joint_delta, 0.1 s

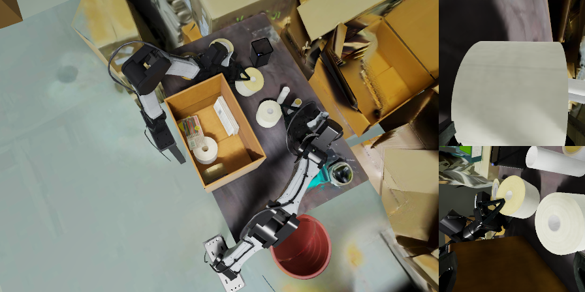R joints 26 130 112 -27 -53 41, 448 61 174, 3 91 -42, 17 -42 -89, 98. L joints 12 95 42 11 32 -58, 407 308 67, 72 -39 -57, 45 -36 82, 73. Camera 75 -122 1047, 11 22 -97, 89 -46 0

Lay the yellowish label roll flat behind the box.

L500499498513498500459
